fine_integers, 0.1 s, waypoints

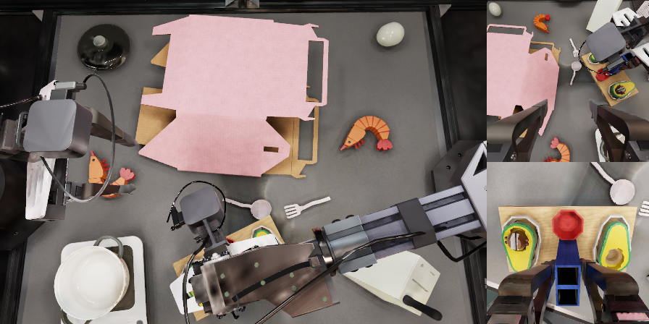R -138 14 123, 2 -1 -100, 44 -90 1, 24. L 2 147 254, 0 -65 -76, -100 0 0, 51. Camera -107 -8 698, 24 1 -97, -1 -100 -1
-13766,1396,12316,30503,7068,217,2397,210,14742,25429,18195,-18105,6641,5063

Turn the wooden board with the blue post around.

-13814,1530,13799,29750,10588,259,0,211,14862,25372,18145,-18161,6691,5176
